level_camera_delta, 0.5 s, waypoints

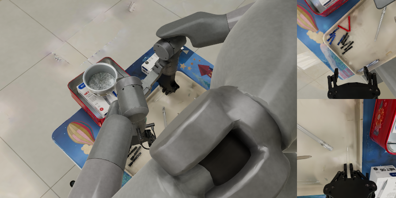R 65 987 608, 0 100 0, -74 0 67, 7. L -33 865 350, 0 100 0, 97 0 26, 70. Camera 1003, 0 86 50, 100 0 0

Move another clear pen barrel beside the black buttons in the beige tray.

R499500499500500500512 L500500500500500500452
